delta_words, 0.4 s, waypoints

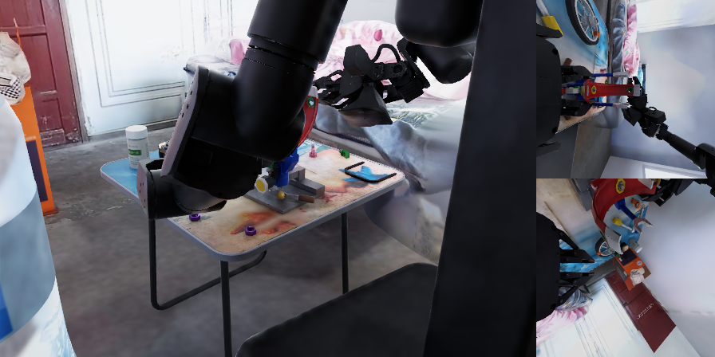R 105 260 1088, -83 22 51, 18 -77 62, 17. L -7 339 914, 71 7 70, 70 0 -71, 41. Camera 461, 0 40 92, 100 0 0

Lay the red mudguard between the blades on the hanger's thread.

R right 0 tipaway 0 open 1 L left 1 down 6 tipaway 0 close 41
